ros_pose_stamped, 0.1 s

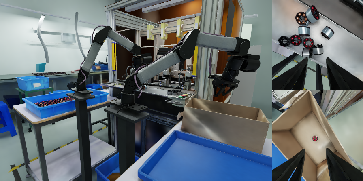R 383 -520 202, 16 29 -94, 89 -46 1, 48. L 368 34 206, 26 14 -96, 53 -85 1, 43. Camera -444 -705 376, 71 67 -21, 69 -73 0
right_pose: {position: {x: 0.3835, y: -0.5202, z: 0.2019}, orientation: {x: -0.842, y: -0.513, z: -0.146, w: 0.082}}
right_gripper: {position: 0.0485}
left_pose: {position: {x: 0.3681, y: 0.0337, z: 0.2061}, orientation: {x: -0.950, y: -0.273, z: -0.146, w: 0.034}}
left_gripper: {position: 0.0426}

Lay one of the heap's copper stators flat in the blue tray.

right_pose: {position: {x: 0.3812, y: -0.5171, z: 0.1947}, orientation: {x: -0.842, y: -0.511, z: -0.146, w: 0.093}}
right_gripper: {position: 0.0489}
left_pose: {position: {x: 0.3894, y: 0.0321, z: 0.2236}, orientation: {x: -0.959, y: -0.159, z: -0.233, w: 0.036}}
left_gripper: {position: 0.0478}
